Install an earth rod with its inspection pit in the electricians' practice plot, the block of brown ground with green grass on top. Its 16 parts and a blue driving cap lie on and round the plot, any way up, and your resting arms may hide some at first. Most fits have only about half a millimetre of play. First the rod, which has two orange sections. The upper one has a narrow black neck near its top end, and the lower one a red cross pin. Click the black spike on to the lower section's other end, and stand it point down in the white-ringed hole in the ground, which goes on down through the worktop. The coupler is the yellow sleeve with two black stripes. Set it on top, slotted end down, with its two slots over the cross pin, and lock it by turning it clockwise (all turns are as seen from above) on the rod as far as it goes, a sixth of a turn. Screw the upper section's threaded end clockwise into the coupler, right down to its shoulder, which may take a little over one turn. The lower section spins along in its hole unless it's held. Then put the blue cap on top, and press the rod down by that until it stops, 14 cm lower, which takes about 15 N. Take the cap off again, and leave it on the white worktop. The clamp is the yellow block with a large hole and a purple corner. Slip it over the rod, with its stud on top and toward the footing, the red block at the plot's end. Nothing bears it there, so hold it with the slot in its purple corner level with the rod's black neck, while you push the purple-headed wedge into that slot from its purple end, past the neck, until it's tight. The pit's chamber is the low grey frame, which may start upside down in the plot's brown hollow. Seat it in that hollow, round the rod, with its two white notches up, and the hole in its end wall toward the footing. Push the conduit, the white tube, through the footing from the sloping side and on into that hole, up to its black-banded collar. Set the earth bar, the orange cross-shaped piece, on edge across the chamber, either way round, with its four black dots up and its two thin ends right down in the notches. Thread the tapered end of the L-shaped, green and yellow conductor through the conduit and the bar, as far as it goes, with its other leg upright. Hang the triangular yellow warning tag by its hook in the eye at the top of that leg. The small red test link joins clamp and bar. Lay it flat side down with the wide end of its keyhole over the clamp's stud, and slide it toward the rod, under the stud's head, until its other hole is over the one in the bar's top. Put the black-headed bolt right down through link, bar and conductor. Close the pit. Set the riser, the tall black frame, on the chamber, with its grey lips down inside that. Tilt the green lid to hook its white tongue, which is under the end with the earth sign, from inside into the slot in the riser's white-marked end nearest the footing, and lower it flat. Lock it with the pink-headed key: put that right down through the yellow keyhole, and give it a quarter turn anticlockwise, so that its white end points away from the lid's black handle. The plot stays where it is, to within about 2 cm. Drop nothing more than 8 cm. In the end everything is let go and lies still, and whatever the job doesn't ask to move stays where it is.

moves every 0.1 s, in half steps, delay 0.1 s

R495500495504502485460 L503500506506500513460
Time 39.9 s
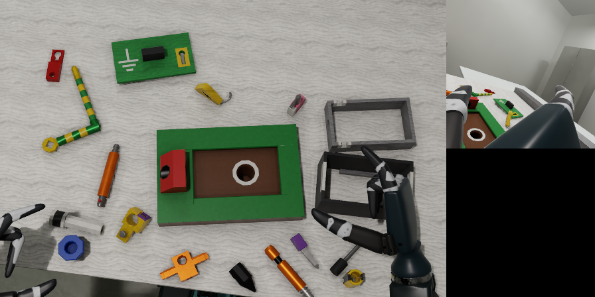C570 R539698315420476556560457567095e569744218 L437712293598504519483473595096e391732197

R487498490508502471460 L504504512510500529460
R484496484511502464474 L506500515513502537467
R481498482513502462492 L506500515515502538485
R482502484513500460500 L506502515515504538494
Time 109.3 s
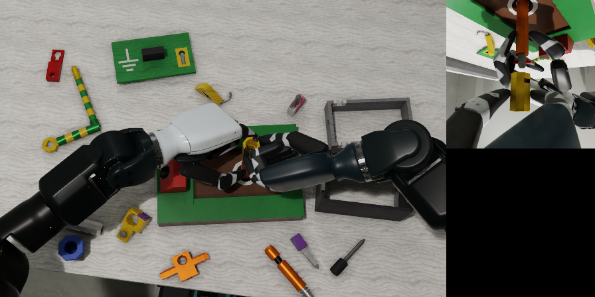C570 R507713326431550552442505418023e585676270 L508732328556572460564493576017e417705282

hold
hold
hold
hold
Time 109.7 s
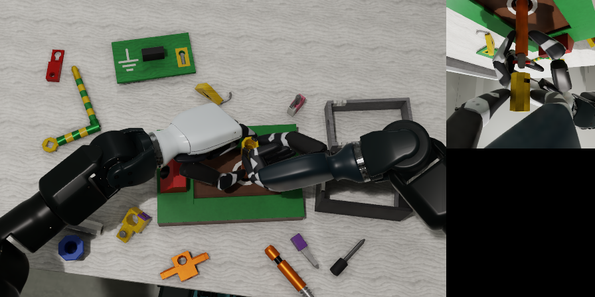C570 R507713326431550552442504418023e585676270 L508732328556572460564493576017e417705282

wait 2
R500506498502502500490
R499512496504504499490
R499510494
R499510492
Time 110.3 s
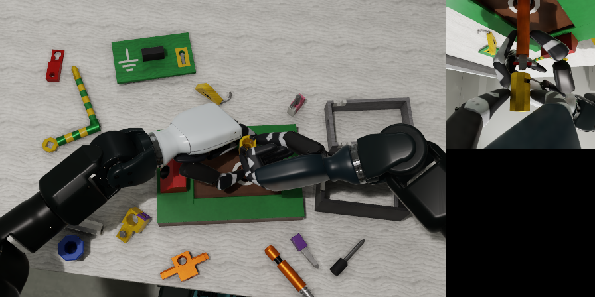C570 R506714327432549554441506420023e585677270 L508732328556572460564493576017e417705282

R504508497
R504510497e500490500
R502512498e498490502
R504518497
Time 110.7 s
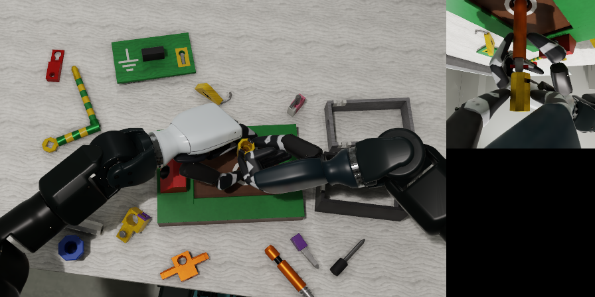C570 R505715326431547554441505420023e585677270 L508732328556572460564493576017e417705282

R504520497
R506522497
R508528499
R508534499495502495490
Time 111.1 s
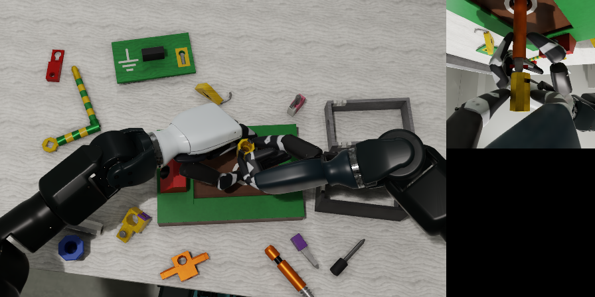C570 R505715327430546555441506419023e585676270 L508732328556572460564493576017e417705282

R508536497495502495490
R500500500500500500490
hold
R502504500
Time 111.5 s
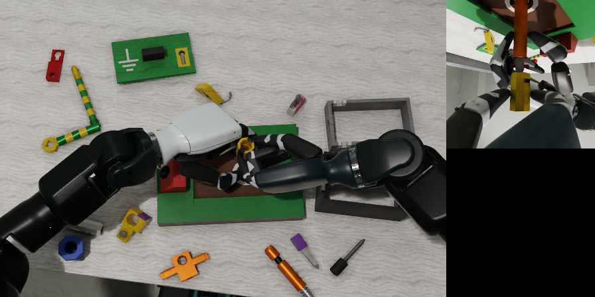C570 R505715327430545555441506420023e585677270 L508732328556572460564493576017e417705282

R502504500
R506492497497500494490
R509482495497502492490
R509486495497502492490
R508490497
R506494499
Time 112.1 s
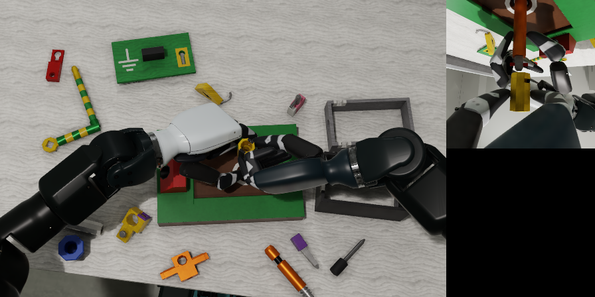C570 R506714326432548555440506420023e585675270 L508732328556572460564493576017e417705282

R504498499
hold
hold
hold
hold
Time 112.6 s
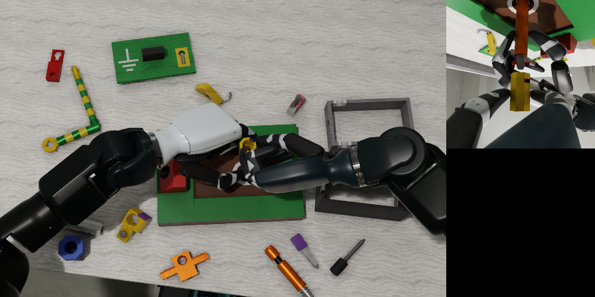C570 R506713327432549555440507420023e586674270 L508732328556572460564493576017e417705282

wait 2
R500504498
R501510496500496498490
R501512496
R500512498
R498512500
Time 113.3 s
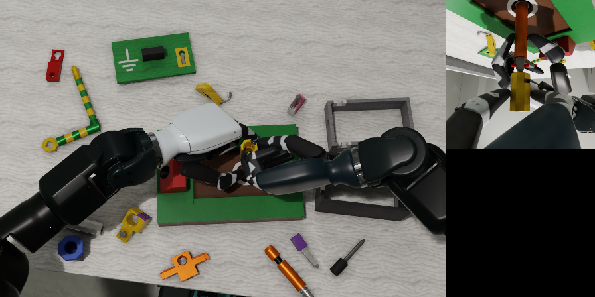C570 R507714326432550554441507420023e586674270 L508732328556572460564493576017e417705282

R500512500
R500516500
R498518500
R498520498
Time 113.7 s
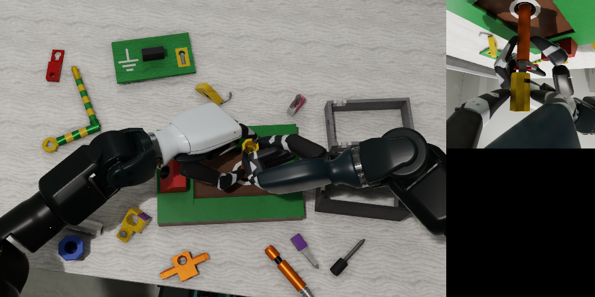C570 R507715327432549555441507420023e586675270 L508732328556572460564493576017e417705282

R500522498
R500524500
R502522502
R502518500
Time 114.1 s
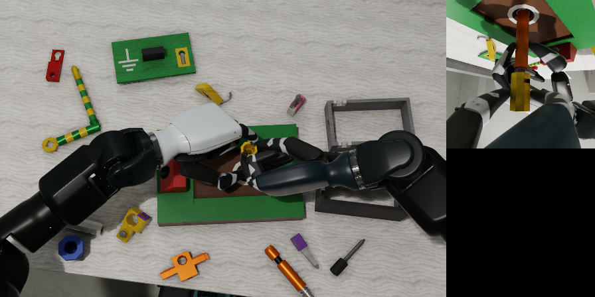C570 R507718326432549554441507420023e585677270 L508732328556572460564493576017e417705282

R504516497
R504516499498500498490
R504518499e496496503
R504516497497500496490
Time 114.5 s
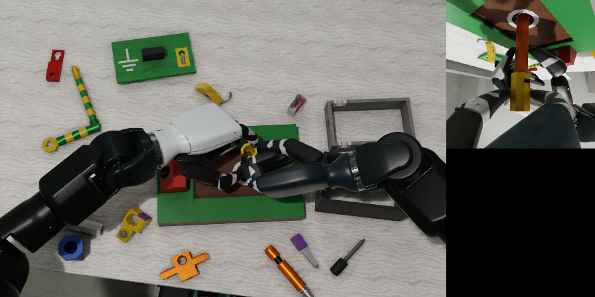C570 R507719326431549554441506420023e585677270 L508732327556572459564493576017e417705282

R506516497499500494490
R506516497
R506518497
R504518497
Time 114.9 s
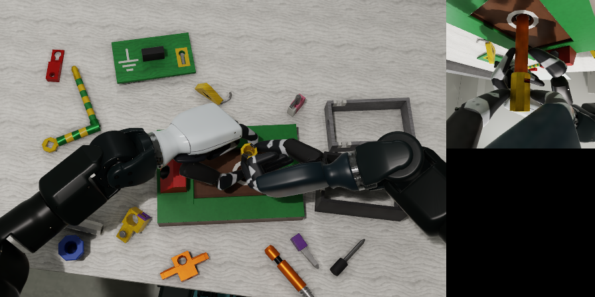C570 R507719326431549554441507419023e585676270 L508732327556572459564493576017e417705282

R504516497
R504518497
R504518497
R500500500500500500490
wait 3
R498498502500504500490
R498496502502510500490 L500498500502498498490
R499490504502516502490 L500496502502494498490
R499486506503520504490 L500494502502490500490
R499486506503514504490 L500494502502494500490
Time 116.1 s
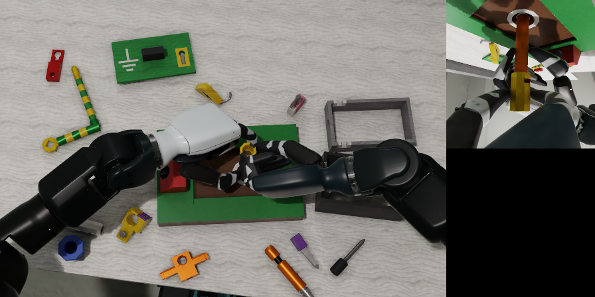C570 R506719327436549559435507424023e587676269 L508732328557572461562493578017e417706282

R499488504503518504490 L500494502502492498490
R499488504502526502490 L502494502502488498490
R498488502502530502490 L502496502502486498490
R498488502503530504490 L502494500502488498490
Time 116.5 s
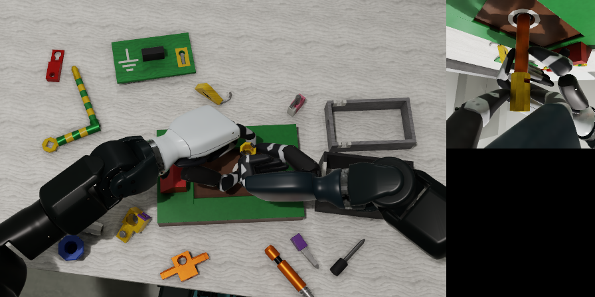C570 R506719327446549568425508434023e590675267 L508732328560572465557493582017e416707280

R498490502503530504490 L502494500502488498490
R496490503500530502490 L502494500502486500490
R496490503500530502490 L502496500502486500490
R496490503502530502490 L502496500502486498490
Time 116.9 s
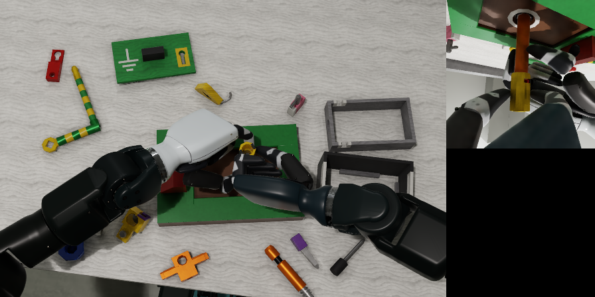C570 R506719327461549578413508452023e591675266 L508732328562572471549493587017e415709279

R496490503502530502490 L502496500502486498490
R496490503502530502490 L502496500502486498490
R494490503503530504490 L502494500502488500490
R492490501503530504490e474492518 L502494500502488500490
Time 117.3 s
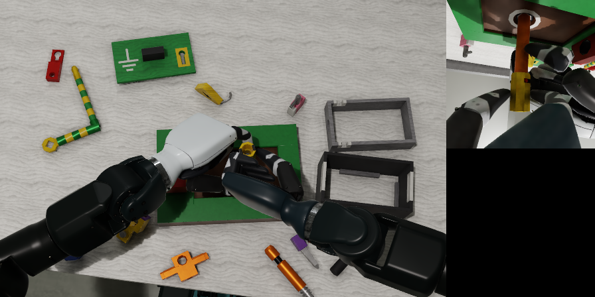C570 R506719327479549584405508471023e589677267 L508732328565572477540493591017e416712278

R492490501503530504490e469486522 L502494500502486498490e518532483
R490488503502530500490 L502494500502486498490e523538479
R491486505502518502490 L502494502499490496490
R492488503503506504490 L502494502499496496490
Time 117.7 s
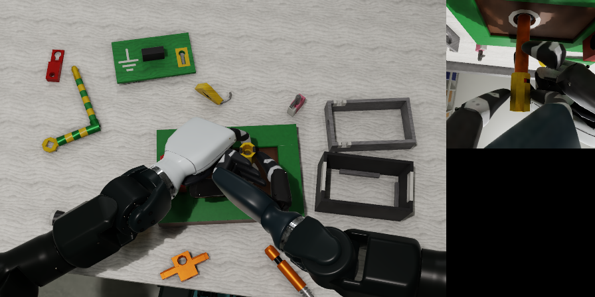C570 R505719327496549587401508491023e585677270 L508732328566573483533492594017e418716275

R494490503 L502494502
R499490504 L502494502
R499490506 L502494502
R499490504 L502494502
R499492504 L502494502
R501494504 L502496502
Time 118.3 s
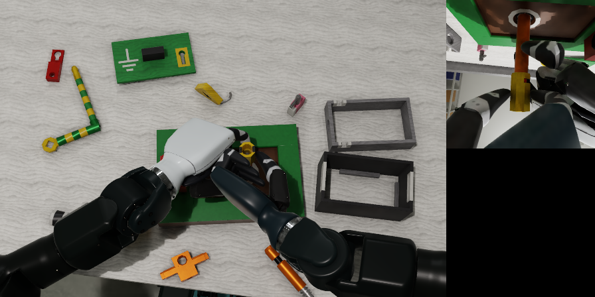C570 R505719327498549587401509493023e584677270 L508732328567572483532492594017e418717275

R500494502
R500494502
R498494502
R498496500
R498496502
R498496500
R498496500
hold
R499492504502500500527
R497486506504500499527
R499486506504500499518
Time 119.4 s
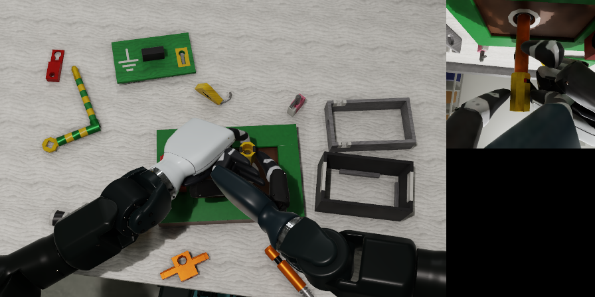C570 R505718328498548588400507494029e584677270 L508732328567572483532492595017e418717274

R502502500501500496506
R504512497
R501516496
R501516494
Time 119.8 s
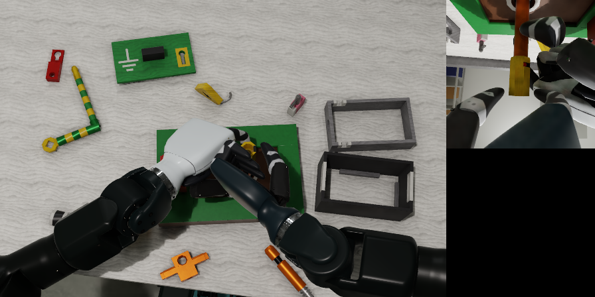C570 R505715329498545589400506495037e584676271 L508732328567572483532492595017e419717274

R501514494
R501510496
R502508498
R500506498
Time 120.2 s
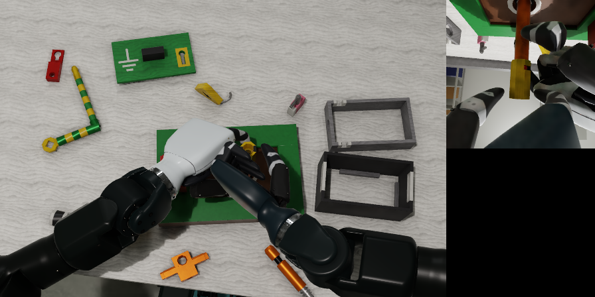C570 R505716329499546589400507495037e584676271 L508732328567572483532492595017e419717274

R500504498
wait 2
L500496500502500500527
L500494502502502500527
L500496500502502500517
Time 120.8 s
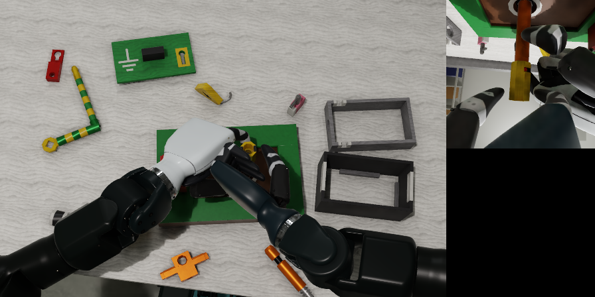C570 R505716329499546589400508495037e584676271 L508732328568572484531491595024e419717274

L497500496498502500505e505512493
L496506497e505512491
L499508492
L497514490
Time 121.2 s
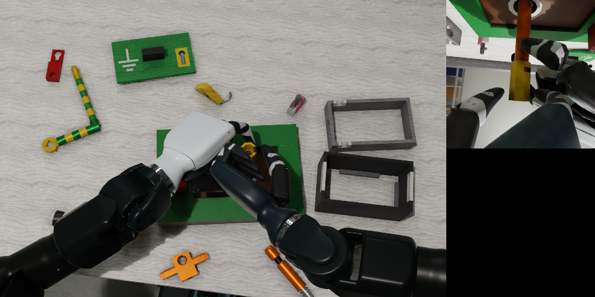C570 R505716329499546589400508494037e584676271 L508729330569571486531488594032e420717274

L497514492
L497510494
L497506496
L500504498
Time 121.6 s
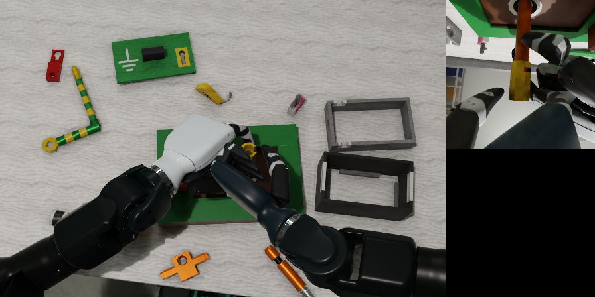C570 R505716329499546589400508494037e584676271 L508730329568571485532490594032e420718274

hold
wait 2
R499488492 L490490501
R500474484 L480478505
R504460473 L469466506
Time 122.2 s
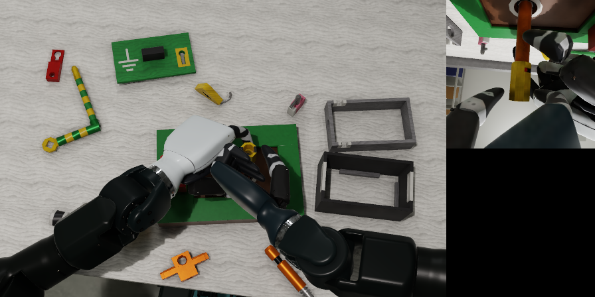C570 R505716328499547588401509494037e584675271 L507731328568572484532491594032e419718274

R510450470 L459456510e487502494
R532450471499504508500e536450479 L452454500508502503500e480506487
R553454471496506515500e554458464 L446454491515504504500
R548464485499508510500 L464474487511504505500
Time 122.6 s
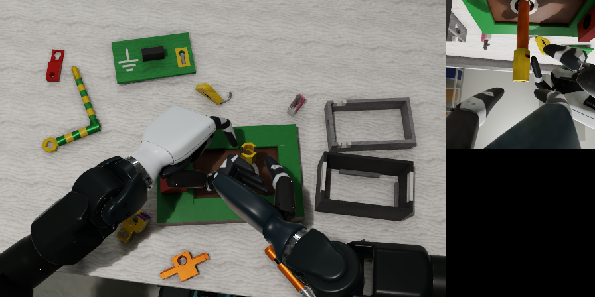C570 R507709321497548587400505494037e587670269 L500723328566573484534489594032e415717273

R557474486500510512500 L468480484511504507500
R562478478496510517500 L470482472513510510500e484510484
R567480475494510519500 L471482466516512512500e487514482
R575486476494512517500 L481488464512512511500
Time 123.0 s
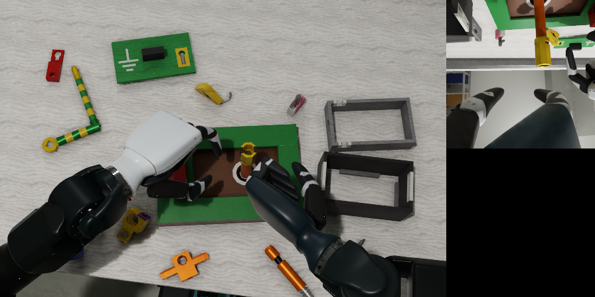C570 R517703318497549587400497499037e597667262 L493720324560579487540484590032e410716271

R579486471496512517500 L494494454512516511500
R577486471496512517500 L496496456512516513500e495508491
R579488471496514515500 L508504453510518513500e511516490
R579486469498514514500 L522506451505518509500
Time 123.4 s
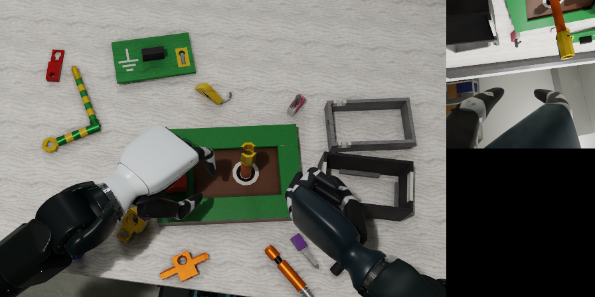C570 R529700313498551586401486505037e608666250 L491719316551585487551482584032e408717269

R574488468498512512500 L530508450505518507500
R578490467497514510500 L538514451503520508500
R578490465497514508500e543496413 L546518449501520508500
R576490466499514508500e537496412 L550520451499520506500
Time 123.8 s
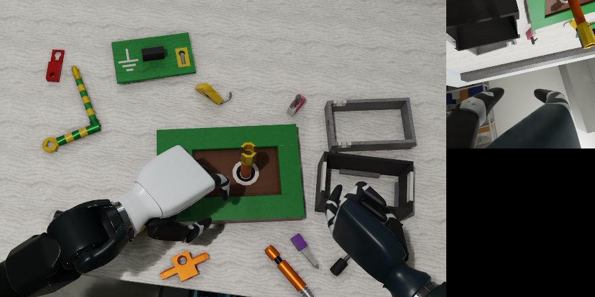C570 R542698307500552586403479512037e616664236 L496723307544588482562485577032e411719269

R576496462497514504500 L555518456499518504500e545514506
R577500459494516503500 L557522460497516504500e551516505
R574494462496514503500 L559522460494516503500
R573496458496514501500 L560522464493514505500
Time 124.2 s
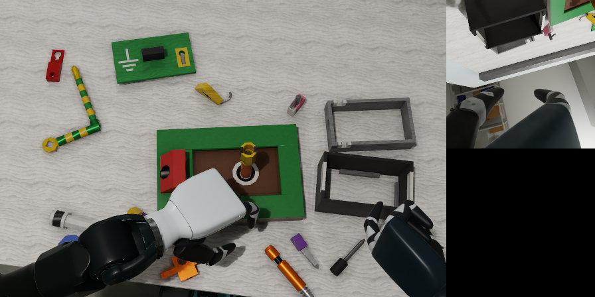C570 R554696300504553585405476520037e622661221 L506727298538589475571489570032e419722270

R574498454494514499500 L560524468493512505500
R569496456494514499500 L559522470492512503500
R563502457492512497500 L551524475492508503500
R549506459489508495500 L542520482492506503500
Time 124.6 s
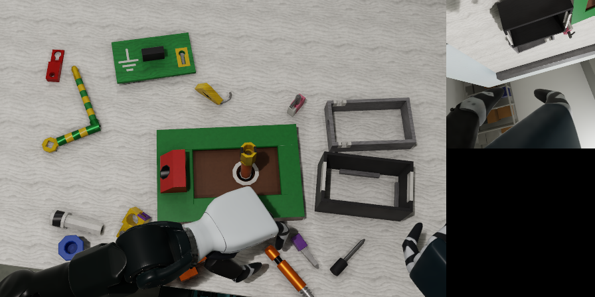C570 R566696293511556582406478527037e623656207 L516733291533588467577495564032e428724271

R541508462489506495500 L536516485494506503500
R532504471492506497500 L531512490496504501500
R522502481494504499500 L521506493
R509500491 L514510496
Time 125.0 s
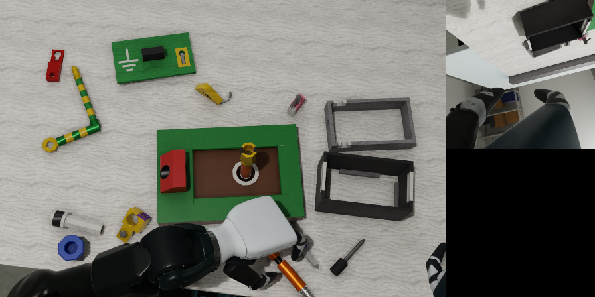C570 R573697287515561578407482532037e623652198 L522736288530588462579500562032e433724271

R503498496 L508512499
L508514499
L506514499
L506514499
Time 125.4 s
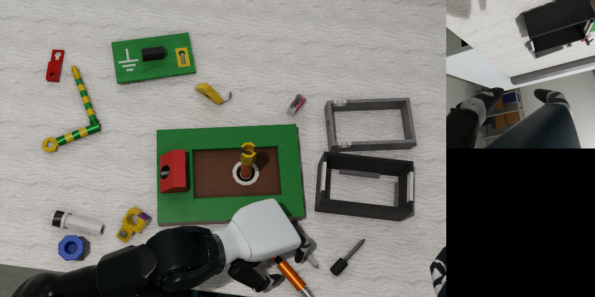C570 R574697286515561578407483532038e623651196 L523739288530588462579500561032e434725270

L506514499
L506512497
L504506499
hold
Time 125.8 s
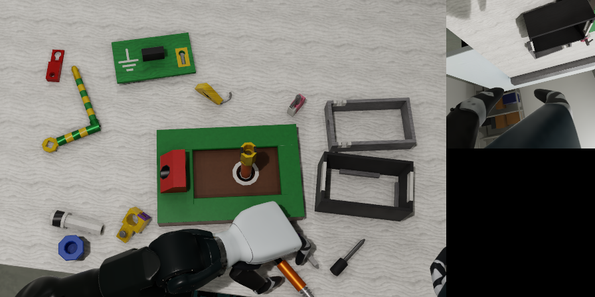C570 R573697286515561577407482532038e623651196 L524741288530588462579500561032e434727269

L504498501
L504496501
L502496502
hold
hold
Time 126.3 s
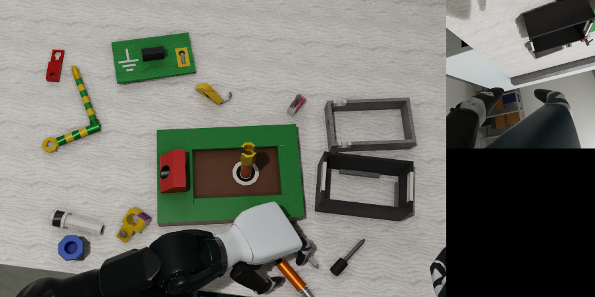C570 R573697286515561577407482532038e623651196 L524742288530588462579500561032e434727268

hold
L502508500502500498500
L506518497505498495500
L503516494
L501518490
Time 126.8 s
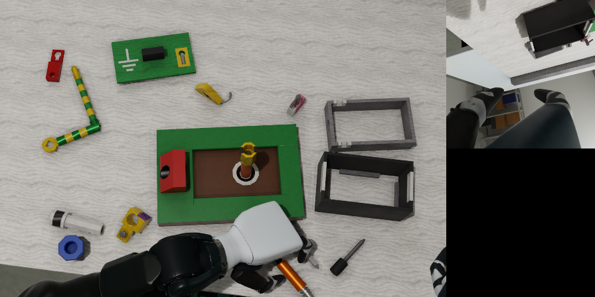C570 R573697286515561577407482532038e623651196 L525743288532588465578496562032e433728267

L503514494
L503516494
L501514494
L501514496
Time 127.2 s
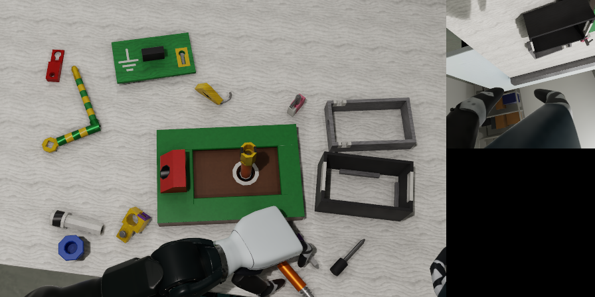C570 R573697286515561577407482532038e623651196 L525745287533588465578496562032e433729265

L502516498
L500514498
L500508498
hold
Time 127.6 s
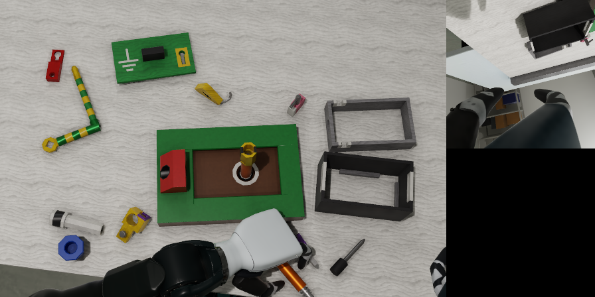C570 R573697286515561577407482532038e623651196 L525747287533588465578496562032e433730264

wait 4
L500502498
L500506500
L500506500
L500504498
L498504498
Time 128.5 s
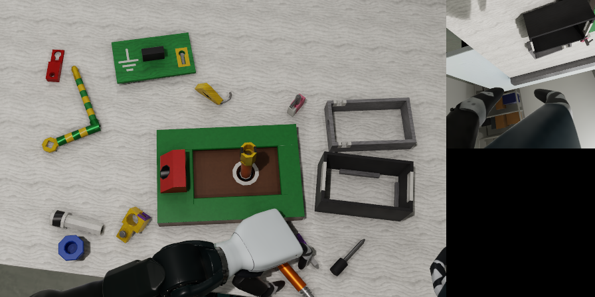C570 R573697286515561577407482532038e623651196 L526748287533588465578495562032e433730264

L498506498
L500504498
L500504498
L500504498
L500504498
L500502498500500502465
L500500498500500502465
L500498500500500500490
L498496500500500500490
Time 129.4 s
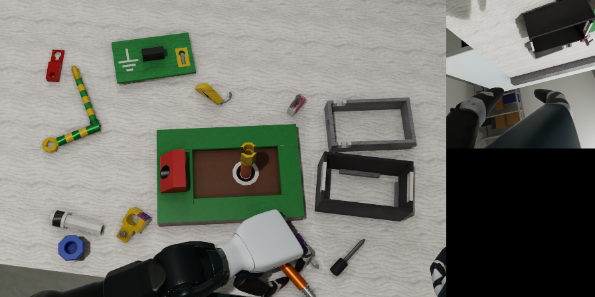C570 R573697286515561577407482532038e623651196 L526748287533588466578495562016e433730264

L498496500500500500490
hold
L500480500
L500460500
L499450506504502499490
L501438510510504499490
L496438517520508501490
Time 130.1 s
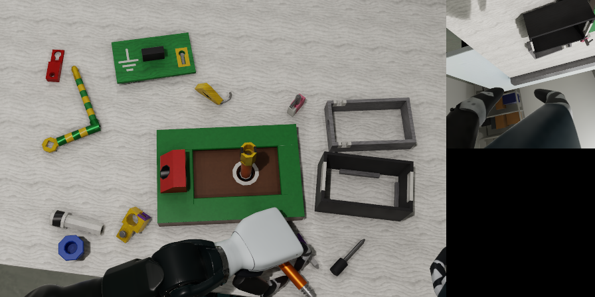C570 R573697286515561577407482532038e623651196 L525743287531589466578496562016e434728267

L495438523531510504490
L490440530536512509490
L488438532538512511490
L488438534540512511490
